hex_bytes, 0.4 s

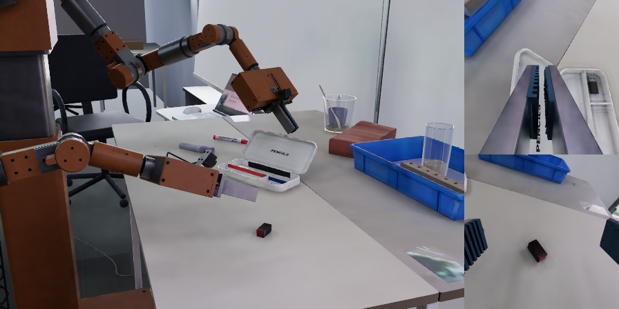R 9 313 770, 89 36 27, 37 -27 -89, 88. L 140 279 1096, 51 71 -49, -68 -1 -73, 4. Camera 401, 0 30 95, 100 0 0

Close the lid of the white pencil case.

8008008008008008000008A05C165A8027AB80AF99
